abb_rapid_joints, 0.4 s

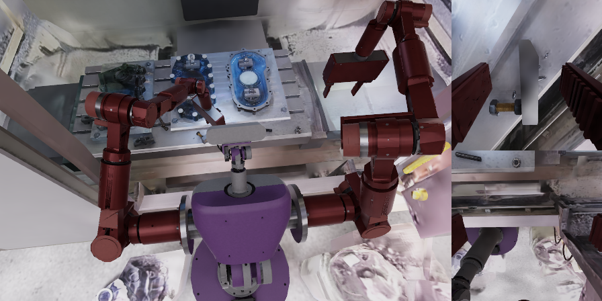R joints 113 107 -110 -80 -159 89 -15, 379 -391 389, -1 0 -100, -2 -100 0, 92. L joints 100 -105 -102 -76 -4 -47 -143, 492 67 81, 7 -8 -99, -80 -60 -1, 51. Camera -166 48 1099, 45 -3 -89, -10 -99 -2
T_ROB_R: MoveAbsJ [112.7,106.7,-110.4,-80.4,-158.7,88.8,-15.4], vmax, fine, tool0;
T_ROB_R: g_MoveTo 92.0;
T_ROB_L: MoveAbsJ [99.9,-105.0,-102.2,-76.0,-4.1,-47.3,-143.1], vmax, fine, tool0;
T_ROB_L: g_MoveTo 51.2;

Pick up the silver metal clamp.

T_ROB_L: MoveAbsJ [102.4,-104.5,-103.5,-76.3,-0.9,-44.6,-146.3], vmax, fine, tool0;
T_ROB_L: g_MoveTo 44.0;
